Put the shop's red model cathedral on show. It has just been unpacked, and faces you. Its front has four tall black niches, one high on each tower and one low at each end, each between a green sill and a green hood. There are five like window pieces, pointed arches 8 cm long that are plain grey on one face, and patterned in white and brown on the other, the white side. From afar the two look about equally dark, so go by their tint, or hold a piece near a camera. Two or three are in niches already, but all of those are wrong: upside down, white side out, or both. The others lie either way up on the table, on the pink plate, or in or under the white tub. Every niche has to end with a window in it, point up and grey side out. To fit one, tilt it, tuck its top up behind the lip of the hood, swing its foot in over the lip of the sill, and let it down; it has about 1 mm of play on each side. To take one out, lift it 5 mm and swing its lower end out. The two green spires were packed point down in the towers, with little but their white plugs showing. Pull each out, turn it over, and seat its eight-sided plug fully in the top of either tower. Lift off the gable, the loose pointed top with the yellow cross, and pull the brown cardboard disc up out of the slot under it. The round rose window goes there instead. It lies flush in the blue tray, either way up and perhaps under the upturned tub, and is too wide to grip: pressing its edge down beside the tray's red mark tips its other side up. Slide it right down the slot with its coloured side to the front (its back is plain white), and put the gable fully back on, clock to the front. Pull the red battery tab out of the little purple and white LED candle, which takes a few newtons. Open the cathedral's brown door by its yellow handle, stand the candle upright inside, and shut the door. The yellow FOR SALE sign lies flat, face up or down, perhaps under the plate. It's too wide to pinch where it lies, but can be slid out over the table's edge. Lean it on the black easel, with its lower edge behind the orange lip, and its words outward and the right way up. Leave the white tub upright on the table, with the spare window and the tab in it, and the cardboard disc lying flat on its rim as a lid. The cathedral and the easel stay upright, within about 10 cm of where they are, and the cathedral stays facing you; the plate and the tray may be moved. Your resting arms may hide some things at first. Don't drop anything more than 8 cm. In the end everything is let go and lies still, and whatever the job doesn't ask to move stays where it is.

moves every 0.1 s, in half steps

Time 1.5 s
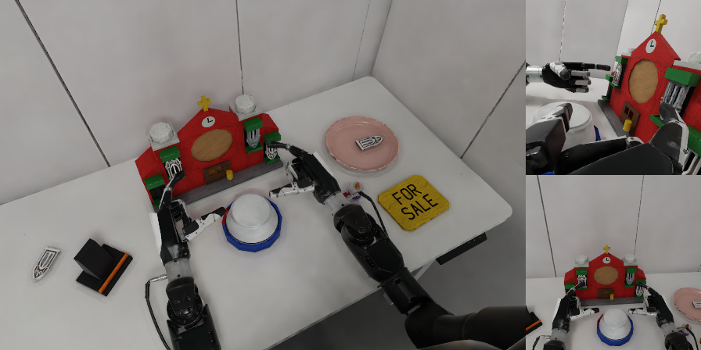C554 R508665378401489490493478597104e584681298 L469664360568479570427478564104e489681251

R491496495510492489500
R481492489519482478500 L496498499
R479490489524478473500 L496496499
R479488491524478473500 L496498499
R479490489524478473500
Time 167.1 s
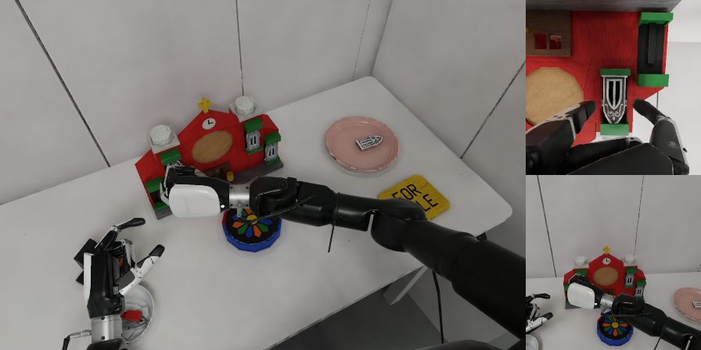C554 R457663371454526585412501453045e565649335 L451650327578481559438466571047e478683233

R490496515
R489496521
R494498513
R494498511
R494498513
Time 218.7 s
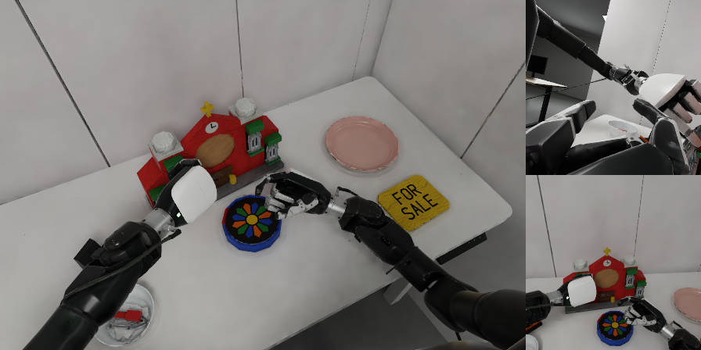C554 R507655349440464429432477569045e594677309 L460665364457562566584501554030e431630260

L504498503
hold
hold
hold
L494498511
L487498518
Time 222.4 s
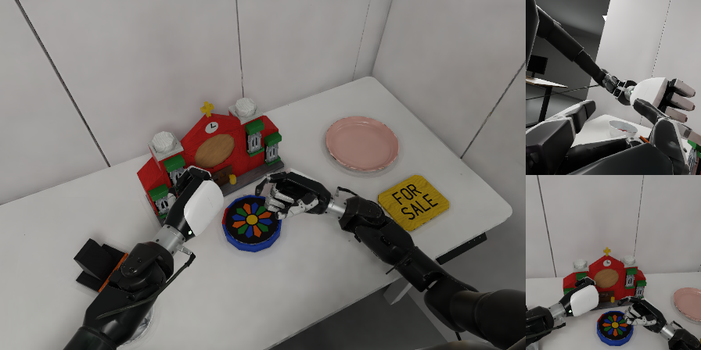C554 R507655349440464429432477569046e594677309 L462663365450534580584499554047e435641256

L506500483e498512484
L506502483e501514482
L505504482
L502502488
L497500493
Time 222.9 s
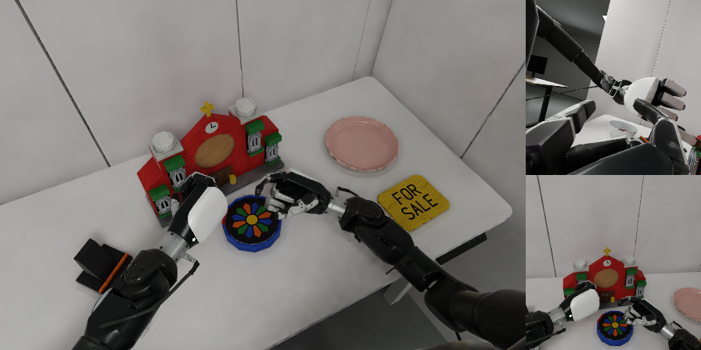C554 R507655349440464429432477569046e594677309 L464664362450534580585500553047e434643253

L496498497
L496498499
L496498499
L496498497
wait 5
L521460521504500501500
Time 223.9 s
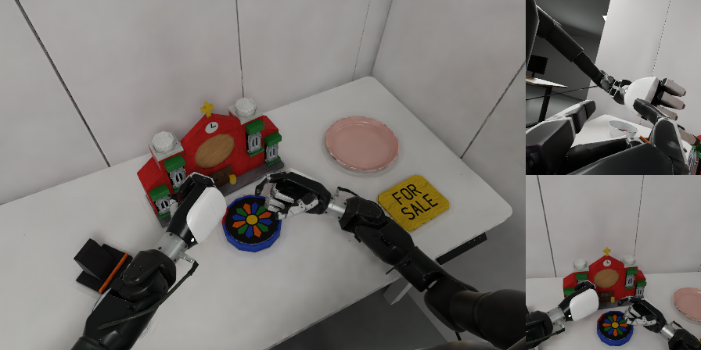C554 R507655349440464429432477569046e594677309 L463664362449534579584500554047e434642254

L541420542506502501500
L557386553510506501500
L569374554512508502500
L568378550512506504496
L568380548510504503500
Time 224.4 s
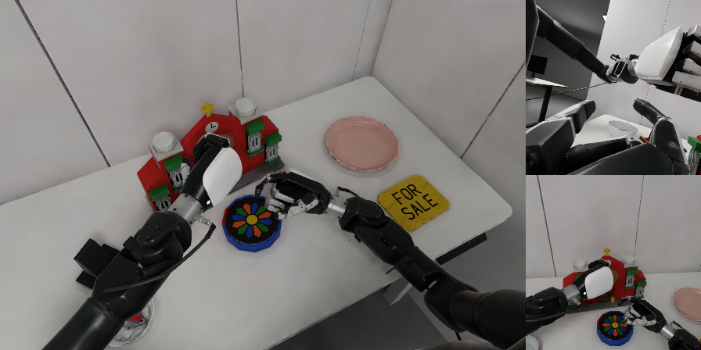C554 R507655349440464429432477569046e594677309 L472642372448529580584500554047e436633265

L561388555507502505500
L552396560507500507500
L531436549505500505500
L512472532
L501496520
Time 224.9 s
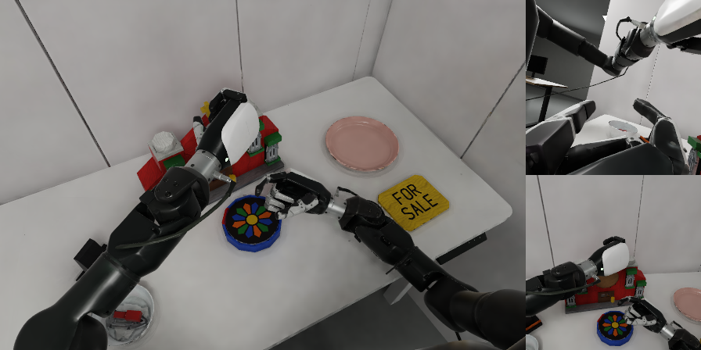C554 R507655349440464429432477569046e594677309 L478626381446525581583500555047e441625276

L498506516
L500506516e503486508
L500504516e503486508
L500500514
L503496508
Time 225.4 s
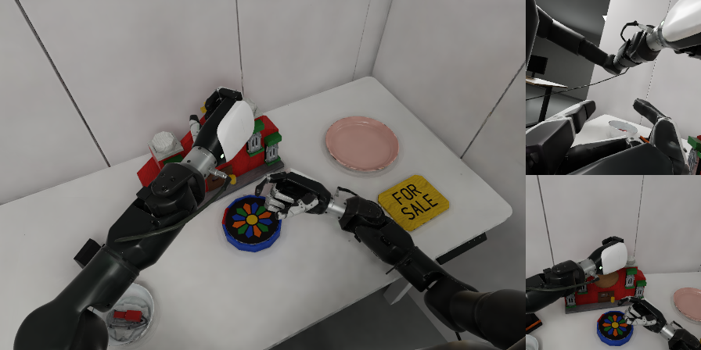C554 R507655349440464429432477569046e594677309 L476628384446525580583501555047e442623277

L508498503
L510500501
L510500501
L510500501
L508500501
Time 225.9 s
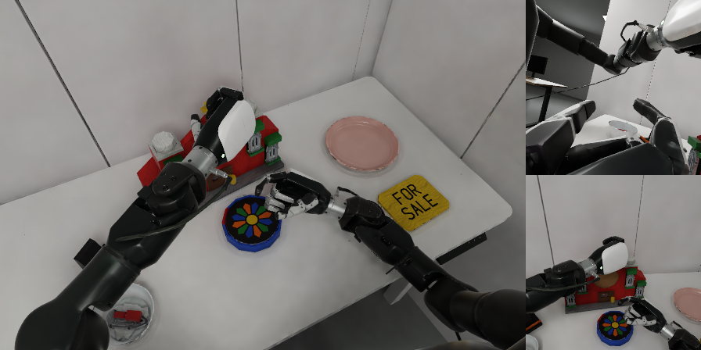C554 R507655349440464429432477569046e594677309 L477628384447525581584501555047e442623277

L504498503
hold
hold
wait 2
L495502507
L492506513
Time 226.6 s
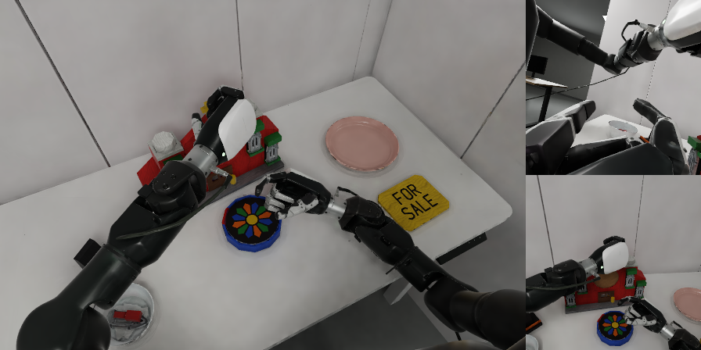C554 R507655349440464429432477569046e594677309 L477628385447525581584501554047e442623278

L490506515
L495504509
L495502509
L494502511
L492504513
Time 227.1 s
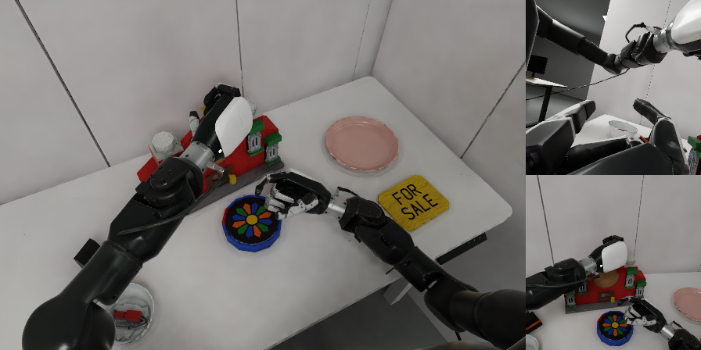C554 R507655349440464429432477569046e594677309 L476629388447526581584501554047e443623279

L492504511
L495502507500500500462
L497500504500500500462
L500498500502500500489
L500498500502500500488
